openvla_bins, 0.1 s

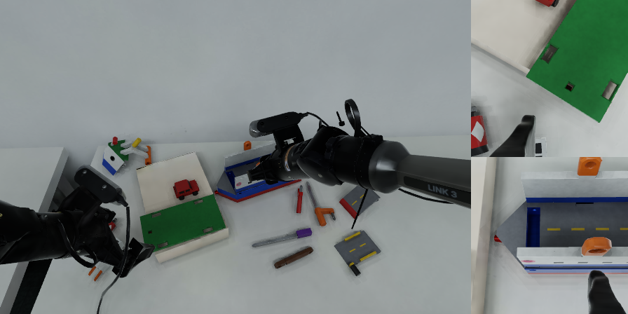R 78 21 605, -20 12 97, 94 -27 22, 31. L -187 131 500, 33 21 92, 80 46 -39, 98. Camera 585, -3 -68 -73

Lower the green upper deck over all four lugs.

137 133 121 128 129 129 81 131 127 133 127 133 135 255
